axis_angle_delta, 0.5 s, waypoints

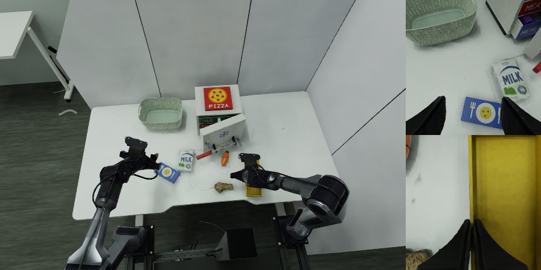R 228 -159 52, 37 -3 -93, -10 -99 -1, 3. L 278 229 226, 61 -26 -75, -40 -92 0, 51. Camera -99 32 1038, 48 -1 -88, -7 -100 -2

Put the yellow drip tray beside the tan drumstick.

right position: -3.8 2.4 -1.0; rotation: -0.09 -0.08 0.99 6.3; gripper: 0.0
left position: 0.0 0.1 0.0; rotation: -0.54 -0.43 0.73 0.2; gripper: 5.0
